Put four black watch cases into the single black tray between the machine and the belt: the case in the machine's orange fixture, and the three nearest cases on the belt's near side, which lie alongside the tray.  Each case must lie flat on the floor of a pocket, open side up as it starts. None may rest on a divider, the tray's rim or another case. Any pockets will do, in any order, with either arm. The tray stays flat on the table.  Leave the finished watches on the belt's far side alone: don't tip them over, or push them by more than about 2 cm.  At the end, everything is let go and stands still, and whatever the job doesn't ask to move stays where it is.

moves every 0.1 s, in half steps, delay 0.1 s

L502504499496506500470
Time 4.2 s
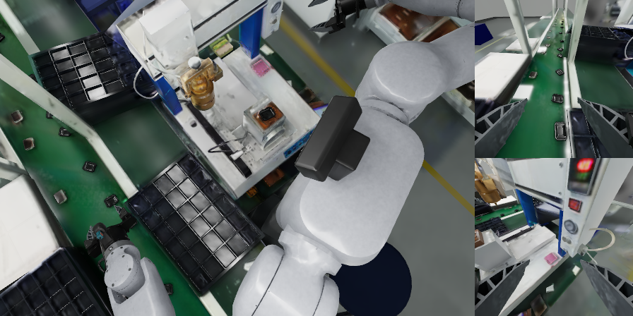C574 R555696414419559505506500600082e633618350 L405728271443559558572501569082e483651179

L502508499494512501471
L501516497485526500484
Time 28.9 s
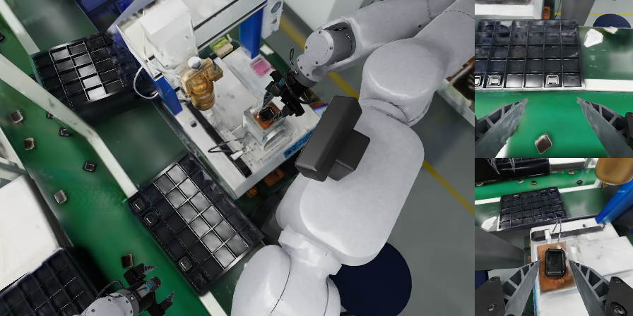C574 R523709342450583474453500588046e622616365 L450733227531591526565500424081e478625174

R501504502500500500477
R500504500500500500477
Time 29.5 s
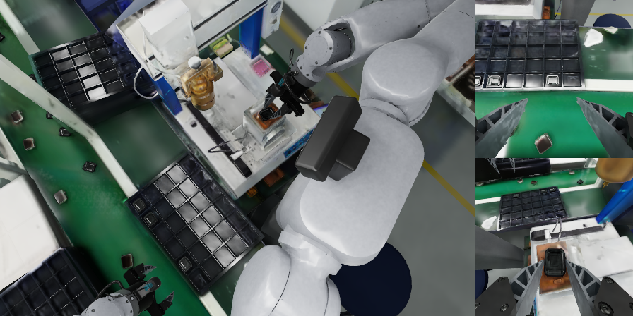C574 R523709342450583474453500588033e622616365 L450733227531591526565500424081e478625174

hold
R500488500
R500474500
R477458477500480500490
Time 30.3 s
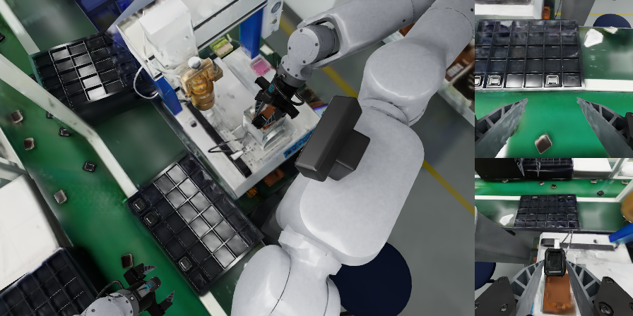C574 R514704328462583459426499567033e607621376 L450733227531591526565500424081e478625174

R471550365500432500490
R479554365500432500490
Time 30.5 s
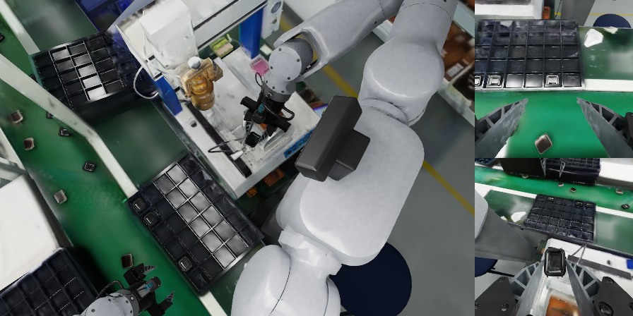C574 R511709315473583452412499548033e590627383 L450733227531591526565500424081e478625174

R481556364497432499490
R477564369497432499490
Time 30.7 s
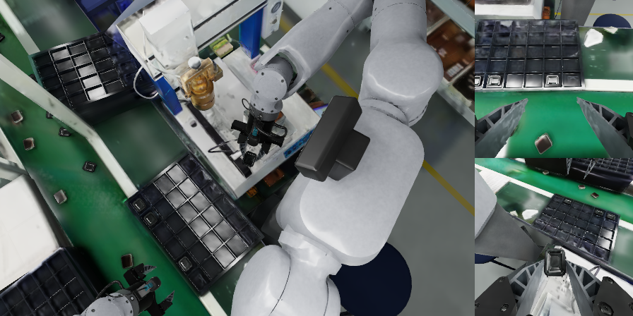C574 R509715302485583446403500526033e571633385 L450733227531591526565500424081e478625174

R474570372500432500490
R469578381500432500490
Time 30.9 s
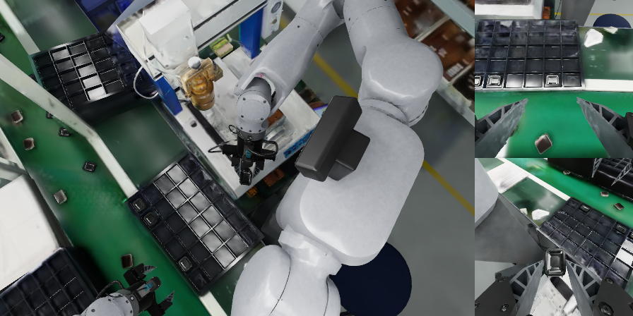C574 R506722290498583445400500503033e552638382 L450733227531591526565500424081e478625174

R462584386498432501490
R455592400500434500490
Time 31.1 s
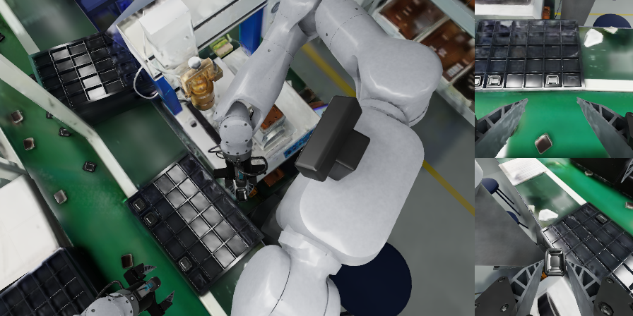C574 R503731280512583445402500479033e535644372 L450733227531591526565500424081e478625174

R451596406500434500490
R453586420501442502490
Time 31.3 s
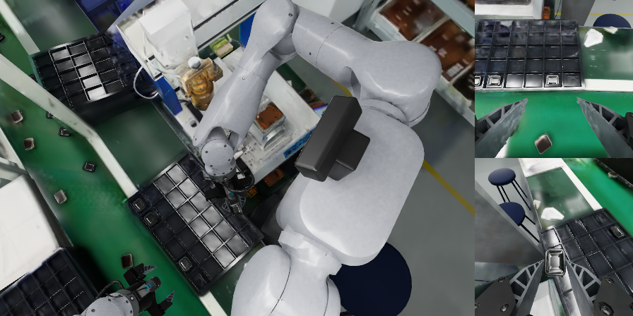C574 R498740272525582449410500456033e522649359 L450733227531591526565500424081e478625174

R459574430501452502490
R473550451500468500490
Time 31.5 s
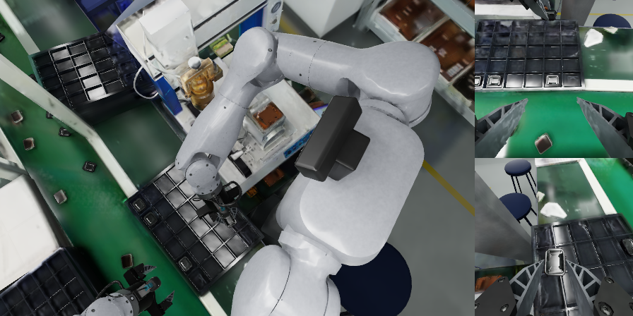C574 R494748266533583455419500441033e515653346 L450733227531591526565500424081e478625174

R481532467500482500490
R491514484501492502490
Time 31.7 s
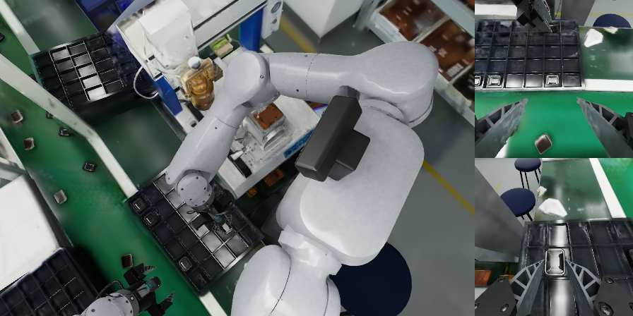C574 R492751262536583457424500435033e512655338 L450733227531591526565500424081e478625174

R498506494
hold
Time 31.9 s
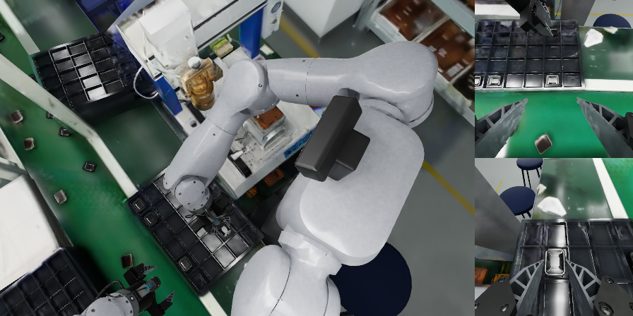C574 R492752262536583458424500435033e512655336 L450733227531591526565500424081e478625174

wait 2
R499508498
R498514496500498500490
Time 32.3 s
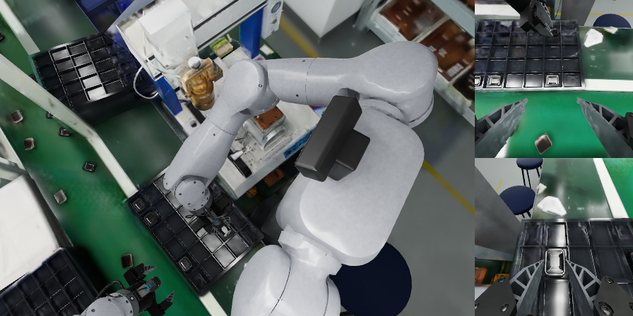C574 R491752261536583458424500435033e512656335 L450733227531591526565500424081e478625174

R498522496
R498524496500496500490
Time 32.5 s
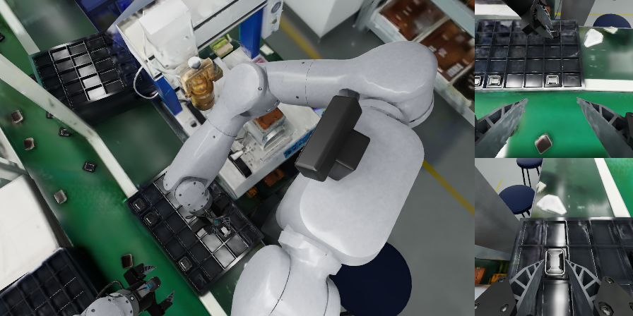C574 R491754261537583458425500434033e512657334 L450733227531591526565500424081e478625174

R499520498
R499516498
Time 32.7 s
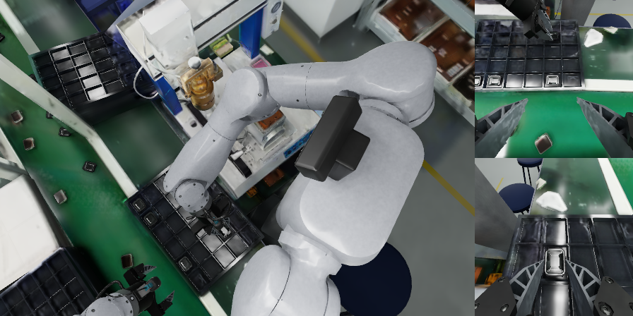C574 R491757261537583458426500433033e512658331 L450733227531591526565500424081e478625174

R500510500
R502504499
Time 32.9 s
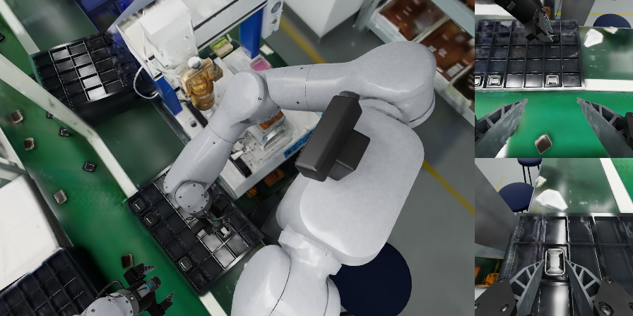C574 R491758261537583458426500433033e512658331 L450733227531591526565500424081e478625174

R500502500500500500514
hold
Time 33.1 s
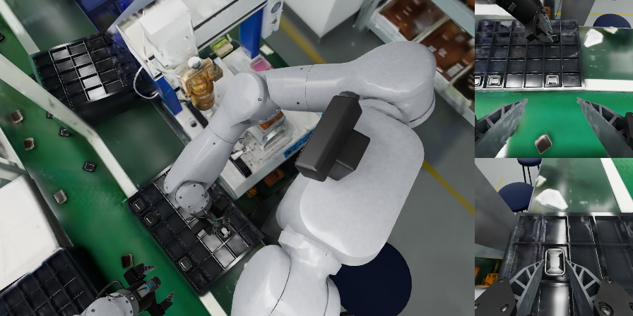C574 R491758261537583458426500433038e512659331 L450733227531591526565500424081e478625174

hold
R500502500500500500496
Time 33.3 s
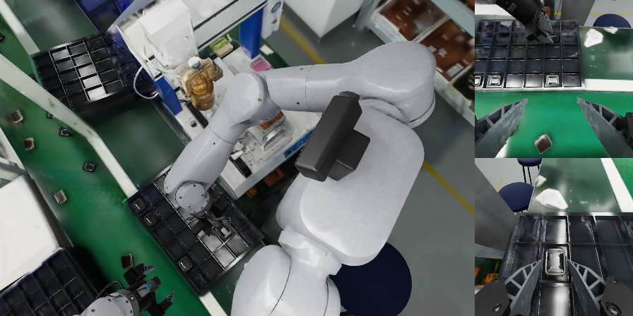C574 R491758261537583458426500433040e512659331 L450733227531591526565500424081e478625174

hold
hold
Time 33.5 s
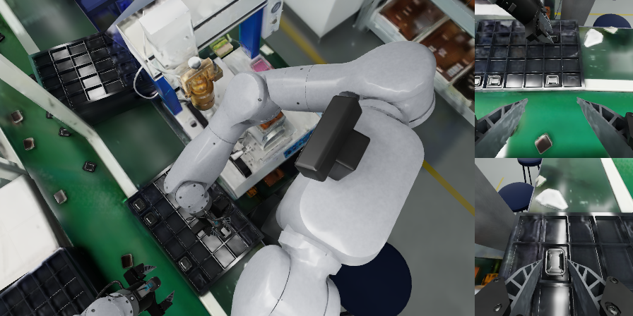C574 R491758261537583458426500433037e512659330 L450733227531591526565500424081e478625174

hold
hold
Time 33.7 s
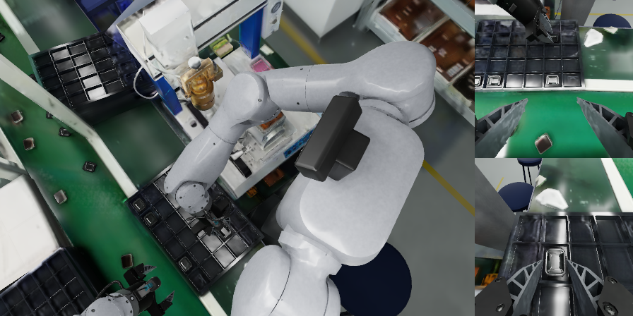C574 R491758261537583458426500433037e512659331 L450733227531591526565500424081e478625174

R500482500
R500466500
R496434502
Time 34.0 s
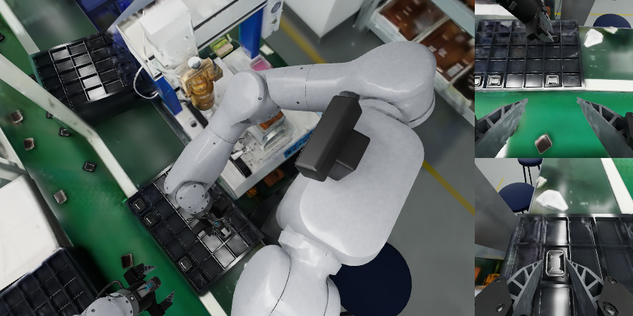C574 R492755260537583459426500433037e511657333 L450733227531591526565500424081e478625174

R497412503
R494426502498500501540
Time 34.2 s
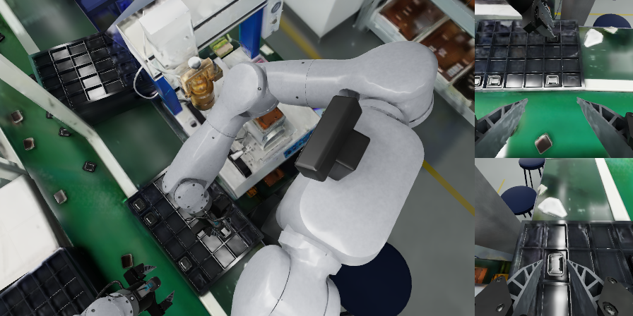C574 R492747260538583459426500433037e510653336 L450733227531591526565500424081e478625174

R493450505500500500540
R498476505500502500531
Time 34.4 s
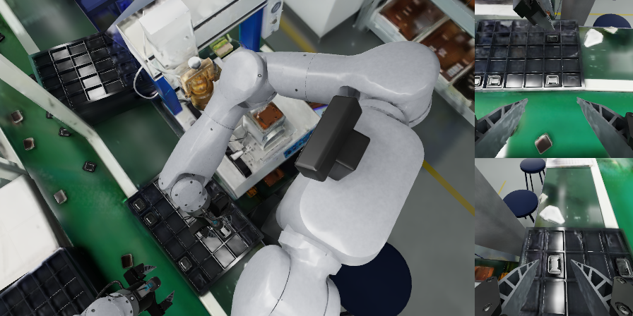C574 R491742261538583459426500433070e510650339 L450733227531591526565500424081e478625174

R496490502500500500512
hold
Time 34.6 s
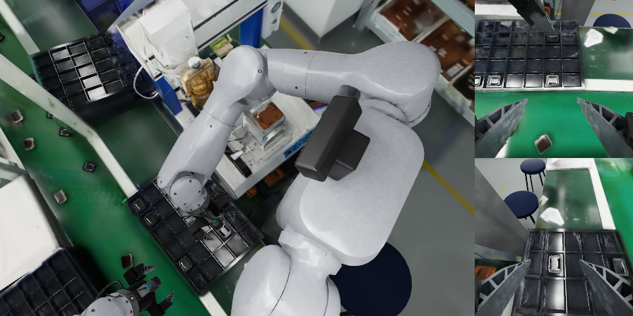C574 R491741261538583459426500433081e510649339 L450733227531591526565500424081e478625174

hold
hold
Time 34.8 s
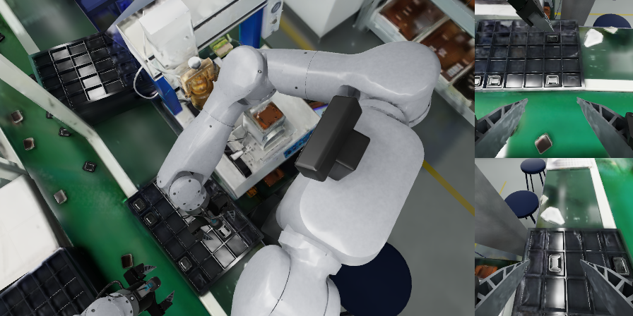C574 R491741261538583459426500433081e510649339 L450733227531591526565500424081e478625174

hold
hold
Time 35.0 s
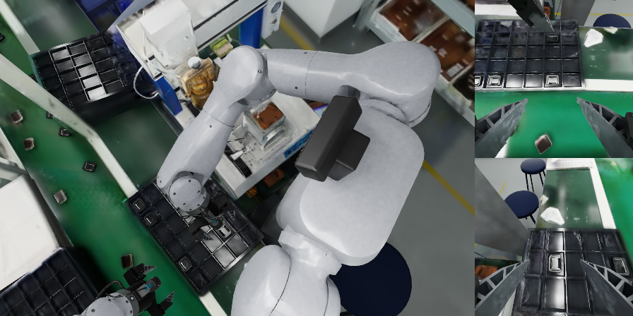C574 R491741261538583459426500433081e509649339 L450733227531591526565500424081e478625174

hold
hold
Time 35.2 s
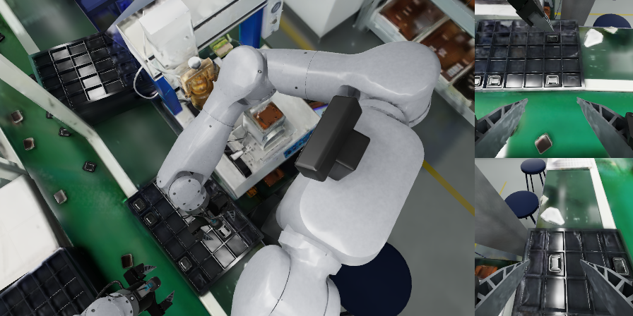C574 R491741261538583459426500433081e509649339 L450733227531591526565500424081e478625174

hold
hold
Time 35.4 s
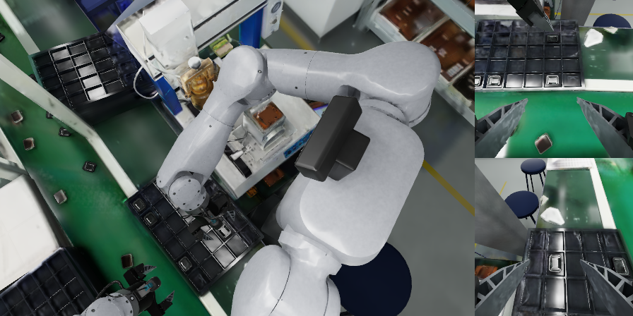C574 R491741261538583459426501433081e509649339 L450733227531591526565500424081e478625174

hold
hold
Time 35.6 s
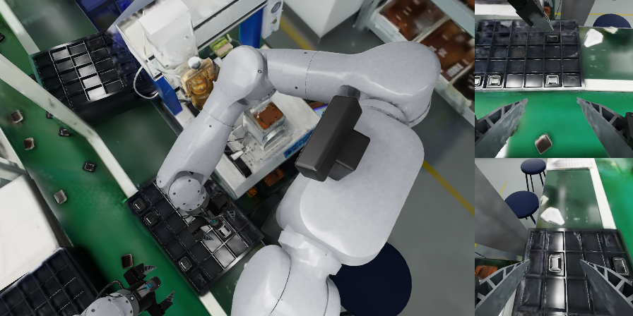C574 R491741261538583459426501433081e509649339 L450733227531591526565500424081e478625174

hold
hold
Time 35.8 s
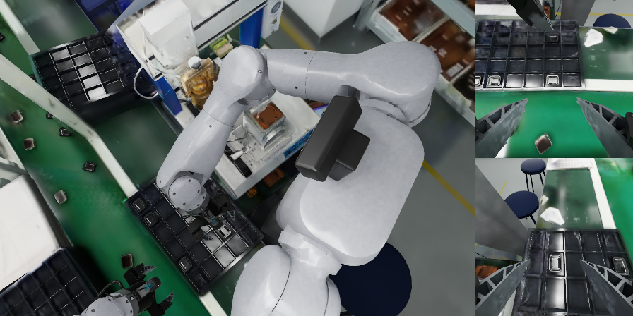C574 R491741261538583459426500433081e509649339 L450733227531591526565500424081e478625174

hold
hold
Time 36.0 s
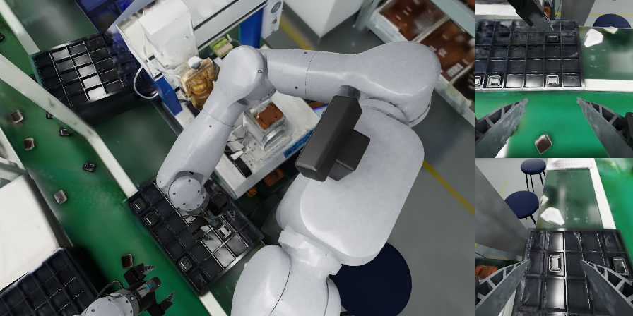C574 R491741261538583459426500433081e509649339 L450733227531591526565500424081e478625174

done
